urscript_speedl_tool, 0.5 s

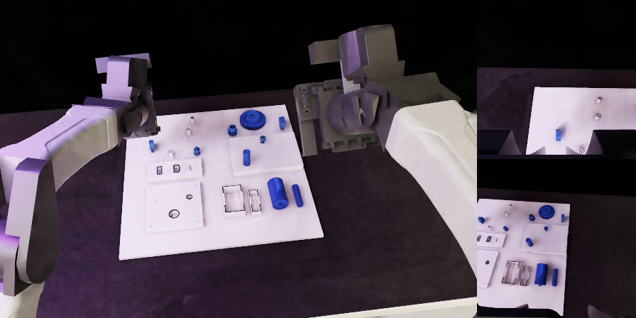R 136 508 497, -16 70 69, 98 2 21, 73. L -202 623 661, -10 59 80, 99 -2 13, 24. Camera 731, -1 73 68, 100 1 0

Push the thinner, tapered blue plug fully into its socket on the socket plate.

speedl(in_tool([0.000, 0.000, 0.000, 0.00, 0.00, 0.00]), a=5) # right
rq_move(4) # right
speedl(in_tool([-0.017, 0.007, 0.025, -0.01, 0.00, 0.00]), a=5) # left
rq_move(172) # left
